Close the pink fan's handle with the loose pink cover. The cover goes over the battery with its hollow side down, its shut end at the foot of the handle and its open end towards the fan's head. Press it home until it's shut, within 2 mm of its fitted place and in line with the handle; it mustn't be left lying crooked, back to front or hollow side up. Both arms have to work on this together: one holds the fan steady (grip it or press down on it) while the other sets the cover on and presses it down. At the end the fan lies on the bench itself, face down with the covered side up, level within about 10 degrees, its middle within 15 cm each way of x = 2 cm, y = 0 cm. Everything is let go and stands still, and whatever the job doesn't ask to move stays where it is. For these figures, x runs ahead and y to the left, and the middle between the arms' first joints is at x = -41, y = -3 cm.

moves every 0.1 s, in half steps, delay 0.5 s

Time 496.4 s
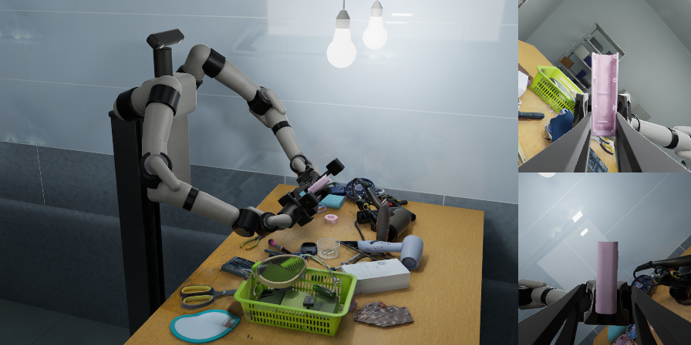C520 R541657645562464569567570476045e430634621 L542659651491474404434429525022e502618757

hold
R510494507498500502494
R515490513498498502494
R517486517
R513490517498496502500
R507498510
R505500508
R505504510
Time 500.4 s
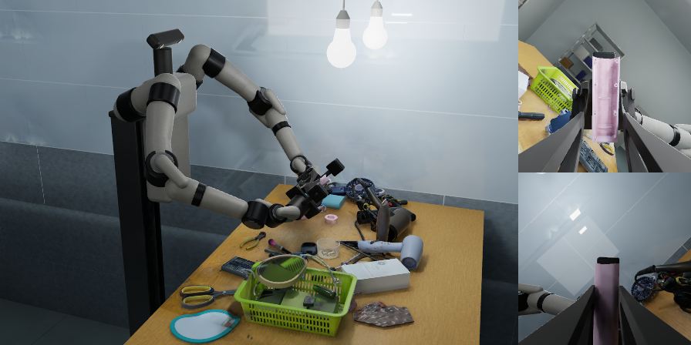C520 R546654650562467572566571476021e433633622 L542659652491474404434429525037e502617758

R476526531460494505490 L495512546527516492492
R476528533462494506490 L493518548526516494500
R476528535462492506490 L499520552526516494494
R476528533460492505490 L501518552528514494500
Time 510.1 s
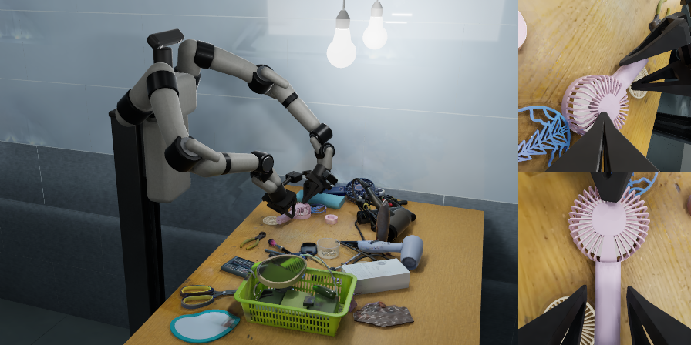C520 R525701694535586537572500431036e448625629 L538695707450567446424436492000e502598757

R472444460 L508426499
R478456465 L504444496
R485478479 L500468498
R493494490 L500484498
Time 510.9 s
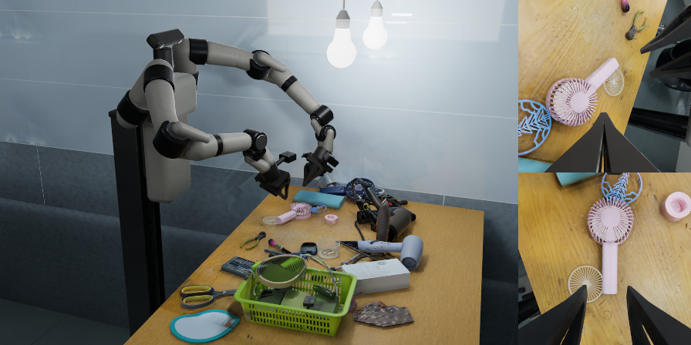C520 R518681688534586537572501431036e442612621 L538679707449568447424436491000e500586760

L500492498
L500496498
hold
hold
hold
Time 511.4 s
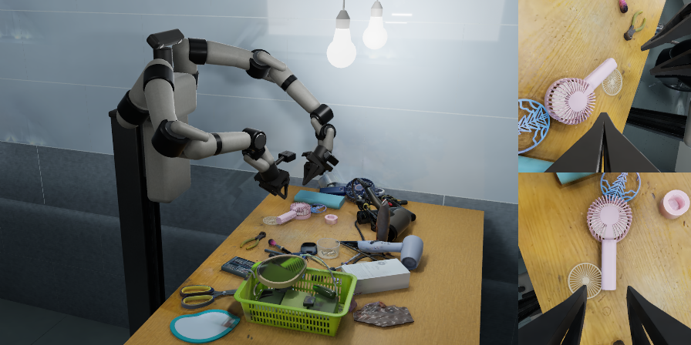C520 R518681688534586537572501431036e441611621 L538678707449568447424436491000e500585760

hold
hold
hold
hold
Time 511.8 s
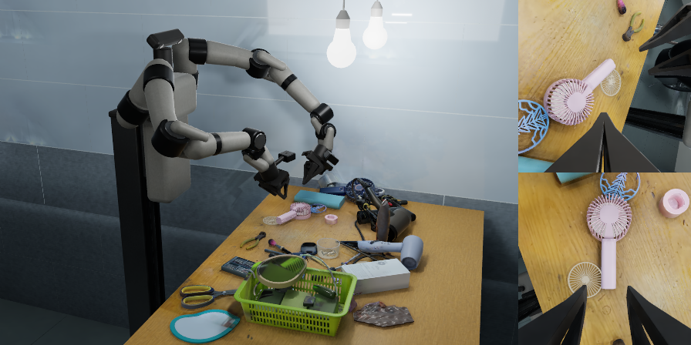C520 R518681687534587537572501431036e441611621 L538677707449568447424436491000e500585760

hold
hold
hold
hold
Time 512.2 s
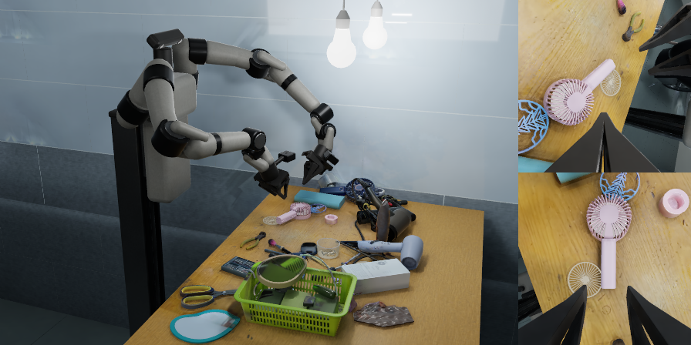C520 R518681687534587536572501431036e441611621 L538677707449568447424436491000e500585760

hold
hold
hold
hold
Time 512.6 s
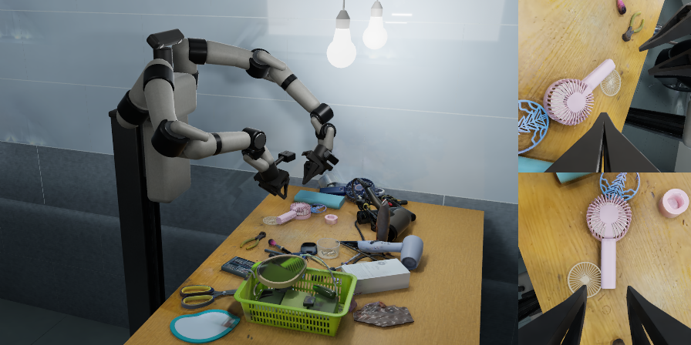C520 R518680687534587536572501431036e441611621 L538677707449568447424436491000e500585760

done
